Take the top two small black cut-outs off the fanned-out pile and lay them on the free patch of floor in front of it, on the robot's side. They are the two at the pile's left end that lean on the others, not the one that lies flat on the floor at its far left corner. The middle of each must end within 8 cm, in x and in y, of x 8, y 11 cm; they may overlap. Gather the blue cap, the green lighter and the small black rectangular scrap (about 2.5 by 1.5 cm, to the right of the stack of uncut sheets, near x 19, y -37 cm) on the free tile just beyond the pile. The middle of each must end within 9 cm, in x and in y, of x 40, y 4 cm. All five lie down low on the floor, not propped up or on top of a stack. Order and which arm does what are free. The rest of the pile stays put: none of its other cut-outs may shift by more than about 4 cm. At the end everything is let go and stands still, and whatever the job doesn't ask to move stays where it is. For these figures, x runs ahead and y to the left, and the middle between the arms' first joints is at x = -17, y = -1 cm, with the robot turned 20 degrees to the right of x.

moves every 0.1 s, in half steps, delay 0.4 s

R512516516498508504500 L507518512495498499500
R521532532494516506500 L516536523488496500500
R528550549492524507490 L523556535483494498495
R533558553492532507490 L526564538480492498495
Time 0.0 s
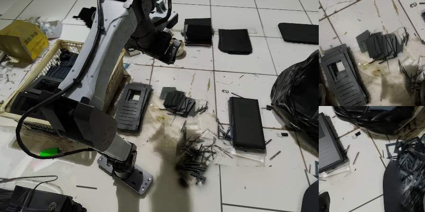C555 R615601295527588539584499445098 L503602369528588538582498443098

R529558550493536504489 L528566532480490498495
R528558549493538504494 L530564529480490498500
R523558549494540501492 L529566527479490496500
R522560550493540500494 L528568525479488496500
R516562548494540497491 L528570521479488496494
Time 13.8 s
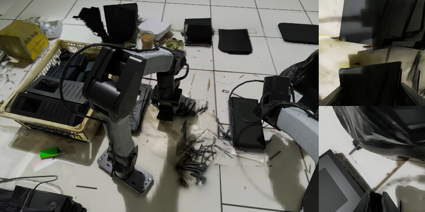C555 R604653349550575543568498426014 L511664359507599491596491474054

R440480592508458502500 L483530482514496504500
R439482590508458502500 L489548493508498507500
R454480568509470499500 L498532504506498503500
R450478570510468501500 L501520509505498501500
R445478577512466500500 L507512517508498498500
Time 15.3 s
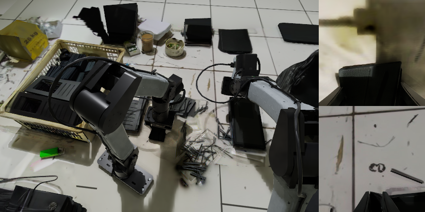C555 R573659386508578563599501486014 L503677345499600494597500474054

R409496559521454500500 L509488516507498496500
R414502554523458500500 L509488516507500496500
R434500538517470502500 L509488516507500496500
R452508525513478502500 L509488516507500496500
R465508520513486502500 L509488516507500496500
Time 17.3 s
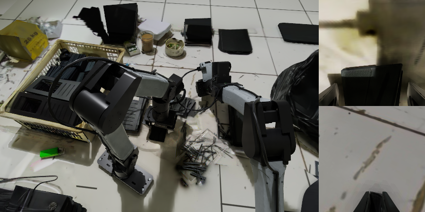C555 R547674401477568569595500532014 L503677346498600496597501474071

R485502502503498501533 L503496505
R485502502503498501517 L503496505
R486502503 L503496505
R488502502 L503496505
R489504502 L502496503
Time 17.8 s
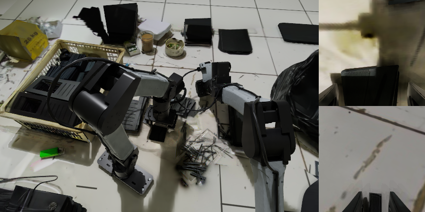C555 R547674401477568569595500532037 L504676347499600497597500474071

R492504502
R494504501
R494504501
R492504502
R492504502
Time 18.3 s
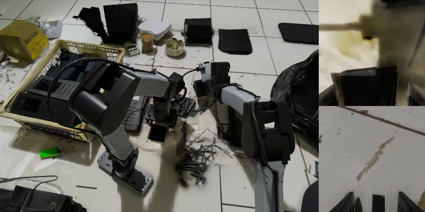C555 R546674401477568570595499532046 L504676347499600498597500474071

R492502502
R492502502
R492502502
R492504502
R492502502
R494502501
R497502502
R497502502
R497502502
R497502502
R497502502
R497502502
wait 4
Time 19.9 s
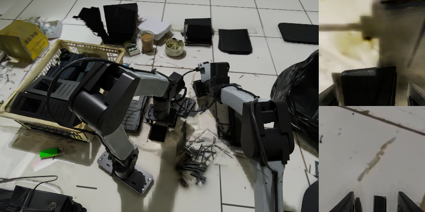C555 R546675402476567570595499533046 L504676347500600498597500474071

R506458506501502502500 L504458507506498494500
R512418509500506500500 L511414515510498490500
R527376503497512499500 L496386525514488485500
R541328504504518500500 L476384530513478483500
R538336510513516499500 L473432518505482488500
R527354524523512500500 L493472511502492492500
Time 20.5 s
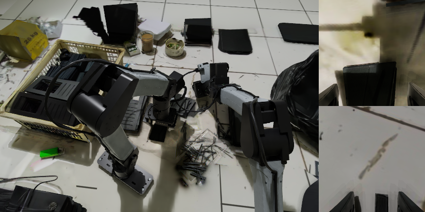C555 R546676400476570567594500533046 L504672347500600499597500474071

R541382499514514501500 L485482513500488493500
R557402470502518499500 L466468522502478492500
R567404457499522498500 L453450531509472488500
R567406457502522499500 L450444533513470486500
R556420465502520499500 L461456525510478490500
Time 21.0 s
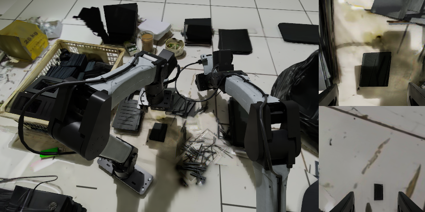C555 R547664398480574564596501529046 L501654352506600507599495485071

R554436457500520500500 L460458518508480491495
R554444450497520499500 L453454515508478491495
R550444455499518498500 L459460512509480492500
R555436455501518497500 L458458510511480491500
R558436444499520498500 L451458507511478491500
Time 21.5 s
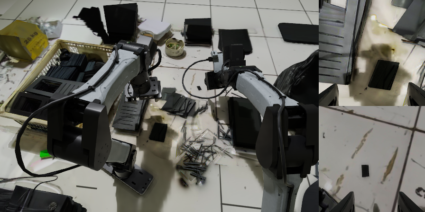C555 R556656390486578561598501520046 L490645358509598516599490506070

R561440433496522498500 L440452504512472493500
R562440432498524497500 L439450503512470493500
R559444429498524497500 L437454499513470495500
R557448426498522497500 L434458497511468496500
R555452427498522497500 L433464492509468495495
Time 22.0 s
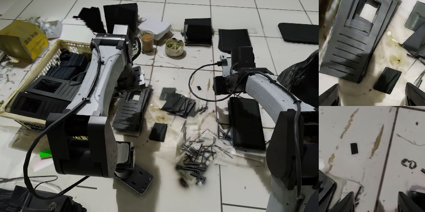C555 R563654380492583555599502512046 L479635360508596526595485526067

R552454431498522497500 L431468491507466496495
R539458455501516497500 L428480491503466494495
R527462475503512498500 L428488491500466493500
R520486486502508499500 L428490486500466493500
R518506487496508500500 L427490482500466493500
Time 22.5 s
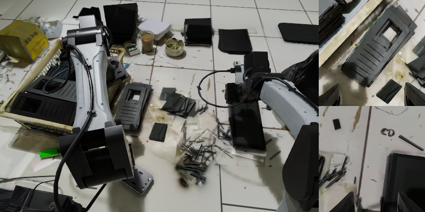C555 R571651366499587550600500501046 L463625359501594535584480551064

R517502490497508499500 L427490477501464495500
R517498493499508498500 L426492476501464495500
R517498493499506498500 L426498471500466493500
R517498493499506498500 L427502468501466490500
R517498493499506498500 L429506465501466490495
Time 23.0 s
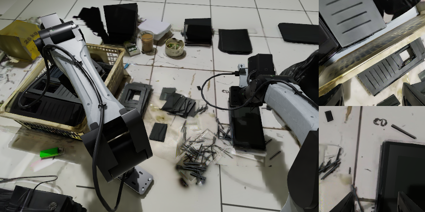C555 R573651362501588548600500498046 L446621354491593536563477574060

R517498493499506498500 L431506461501468490495
R517498493499506498500 L434508457501468490500
R517498493497506499500 L435508454502468492500
R515496494 L437514451501470490500
R509496495 L439518450501470490500
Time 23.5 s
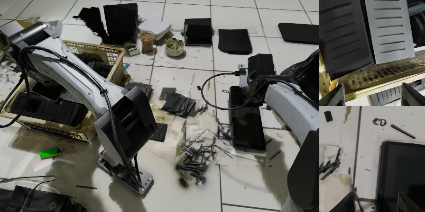C555 R573651362501588548600500497046 L429620346482593532537476590057

R506494499 L460516470502482492500
R504494500 L460522470503484489495
R504494500 L453526462503480489495
R504494500 L461524472503486489500
R504494500 L468538472501488486500
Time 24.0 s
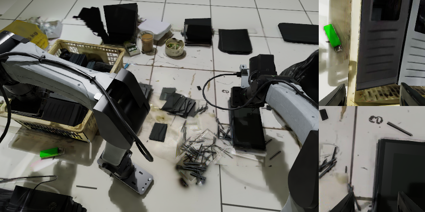C555 R575651361502588547600499496046 L416621335479594526510475596056

R504494500 L469550470502486483500
R504492500 L472550472502488483500
R505492501 L474562471503488477500
R504492502 L473572469504488475500
R502492503 L474590471504488470495
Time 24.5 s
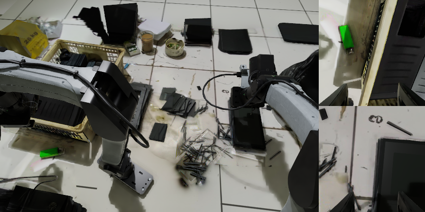C555 R575651361503589546600500496046 L410625327482596523494476597052

R499492503 L483598478502492467495
R501492502 L497606486502496464500
R501492502 L504608491502498464500
R501492502 L510582497505498472500
R499492503 L516574500504500475500
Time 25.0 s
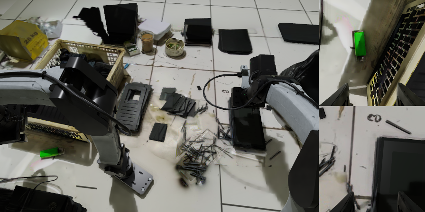C555 R575652361503589546600499495046 L402636320491597520480478595048

R499492503 L517570502505500476500
R499492503 L518574503503500473500
R499492503 L520564502505500476500
R501492502 L520556502504500479495
R499492503 L520550502503500482495
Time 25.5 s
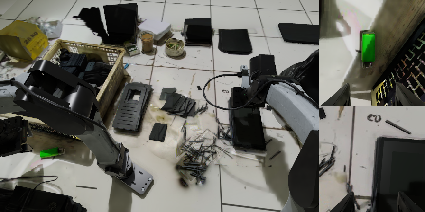C555 R575652361503589546600499495046 L401649318505598519474483595047

R499492503 L522550501503500482500
R499492503 L523548503503500482500
R500492504 L523546503503500482500
R500492504 L523546503504500484500
R499492503 L523546503504500484500
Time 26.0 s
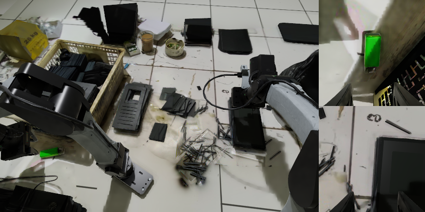C555 R575652361503589546600499495046 L401656318513597519473485595043

R500492504 L523542503504500484500
R500492504 L523536503504500486500
R500492504 L521530504504500486500
R500492504 L520528502505500488500
R500492504 L520526502505500488500
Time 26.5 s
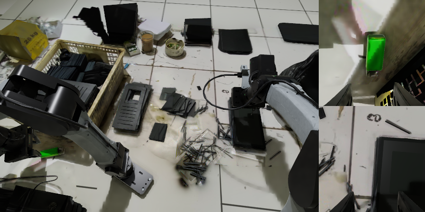C555 R575652361503589546600499495046 L402660318517597519472487595043

R500492504 L520526502505500488500
R499492503 L520526502505500488500
R501496502 L520526502505500488500
L520526502505500488500
L520526502505500488500
L520526502505500488500
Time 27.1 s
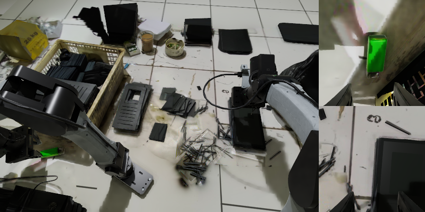C555 R575651361503589546600499495046 L402661318518597519472487595043

L517522502504500491500
L508512502
L503504501
hold
hold
hold
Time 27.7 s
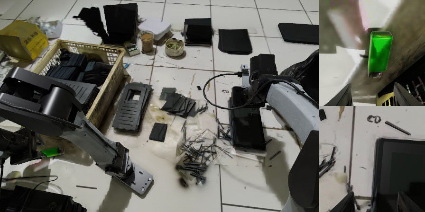C555 R575651361503589546600499495046 L404664318523595520471487595043

hold
hold
hold
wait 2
L497520506500502500500
L493536511
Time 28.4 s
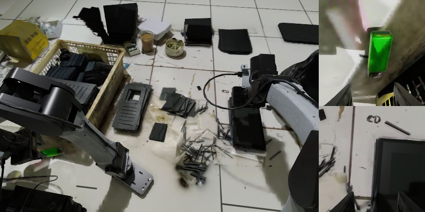C555 R575651361503589546600499495046 L404664318523595521471487595043

L496540514
L502534515498504497500
L502526515
L502522515
L501520513
L502516511
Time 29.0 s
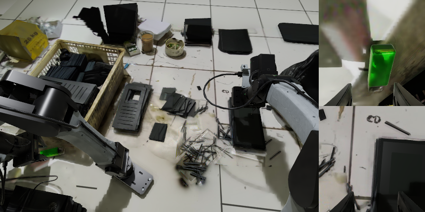C555 R575651361503589546600499495046 L403670318522595521471486595043

L502514511
L502514511
L500516512
L502512511
L502506508
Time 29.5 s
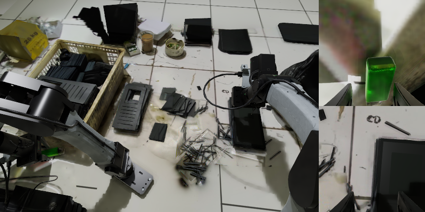C555 R575651361503589546600499495046 L403674320523595520473486595043

L502502508
L502500508
L501500506
L501500506
L502500508
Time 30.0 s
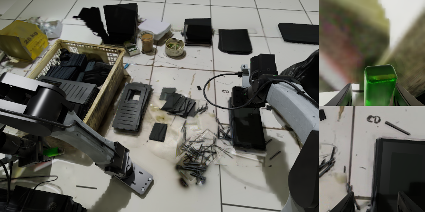C555 R575651361503589546600499495046 L402677320523595520474486595043

L501500506
L501500506
L501500506
L502500508
L502500508
L501500506
L500500504
L500500504
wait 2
L499502503500502500493
L501502502500502500493
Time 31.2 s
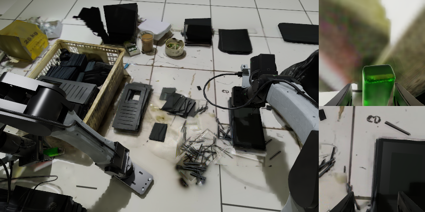C555 R575651361503589546600499495046 L403677321523595520473487595043

L500502500500500500486
L500502500500500500486
L500502500500500500486
L500502500500500500486
L500500500500500500487
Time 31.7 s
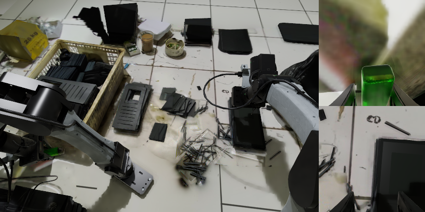C555 R575651361503589546600499495046 L403677321524595520473487595034

L500500500500500500487
L500500500500500500493
L486456496501500509493
L474410494501500518493
L476368486501500522490
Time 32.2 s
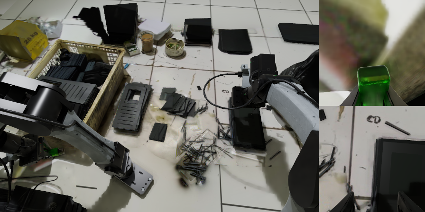C555 R575651361503589546600499495046 L403677321524595520473487595023

L471336482502498531490
L479332475503492537490
L488338470505486541490
L492346474506480547490
L495350480507476552490
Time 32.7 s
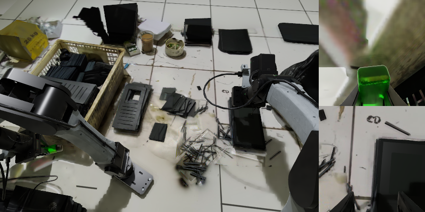C555 R575651361503589546600499495046 L404666321524595520473487595023

L515364498510478550490
L533378513511480544490
L541400536514490536490
L545422550513498527490
L547448563513506515490
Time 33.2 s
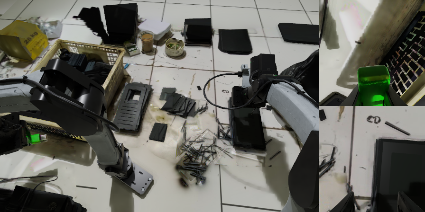C555 R575651361503589546600499495046 L404638317497597524468477592023

L552464567512510509490
L555476568511516503490
L558482568510518501490
L560488565509520499490
L564492563508520498490
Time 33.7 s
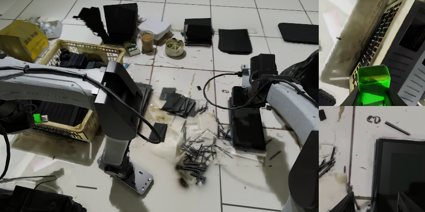C555 R575651361503589546600499495046 L411622325476592530473464589023

L565492557507522496490
L566492554507522496490
L568492551507522496490
L574494548507522496490
L572498549503522494490
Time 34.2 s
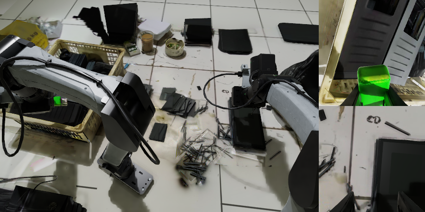C555 R575651361503589546600499495046 L422621340483591538488460591023

L569504548501522490490
L566500550500520488490
L564498551501520490490
L565488553502520492490
L565478553506518494490
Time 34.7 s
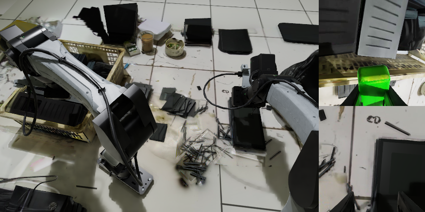C555 R575651361503589546600499495046 L436621352495591542504458591023

L540474537506510499490
L537470541508508498490
L546470548507510496490
L558474557504512495490
L560476560503512494490
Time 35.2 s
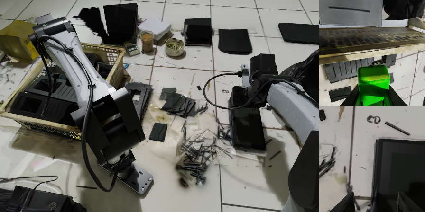C555 R575651361503589546600499495046 L451624363510592538517460590023

L559476563503508494490
L557478564501506495490
L556480565501504495490
L554482566502502496490
L552486567501500497490
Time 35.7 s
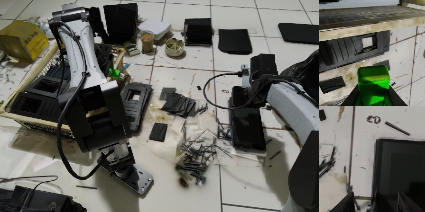C555 R575651361503589546600499495046 L463624372519592534526462589023

L552488567501498497490
L549494569499496498490
L548496567499496498490
L548500567499496498490
L548502564500496500490
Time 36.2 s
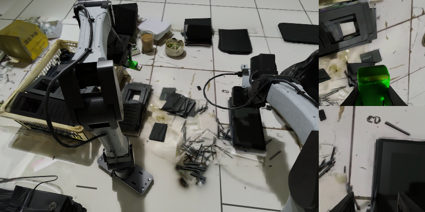C555 R575651361503589546600499495046 L477625385527592528530465589023

L552504562500496500490
L553506560500494500490
L555508556500494500490
L556510553500494500490
L558514550500496500490
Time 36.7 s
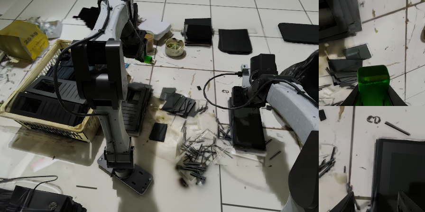C555 R575651361503589546600499495046 L489631397530593521531470590023

L560514549501496502490
L563518545501496502490
L563518542501496502490
L563520538501494502490
L563520538501494502490
